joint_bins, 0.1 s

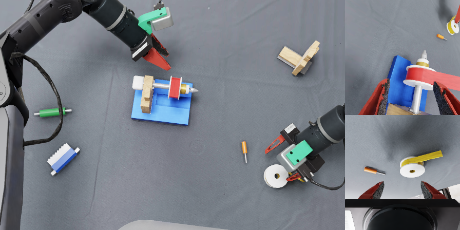R joints 16 133 -75 18 -69 -83, 314 -196 57, -43 47 -77, -75 -66 1, 71. L joints -26 166 -136 -42 74 48, 515 90 115, -29 -69 -66, -81 -19 55, 46. Camera 206 41 921, 22 2 -97, 9 -100 0

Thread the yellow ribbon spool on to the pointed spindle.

128 127 129 128 128 128 189 128 128 128 128 128 128 120
